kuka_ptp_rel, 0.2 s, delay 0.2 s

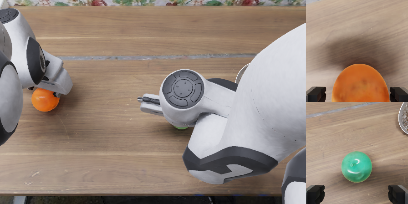R joints 37 12 -21 -145 -50 171 126, 463 -81 123, 34 -9 -93, -26 -97 0, 78. L joints -8 33 14 -117 -14 148 80, 589 315 69, 0 0 -100, -32 -95 0, 76. Camera 84 -1 796, 53 -1 -85, -2 -100 0

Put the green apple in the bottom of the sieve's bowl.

R: PTP_REL {A1 -0.29, A2 4.45, A3 -0.70, A4 2.56, A5 -0.95, A6 2.43, A7 1.23}
L: PTP_REL {A1 -0.95, A2 -4.41, A3 1.40, A4 -1.32, A5 1.73, A6 -2.99, A7 -0.85}
L: GRIP(78.0)
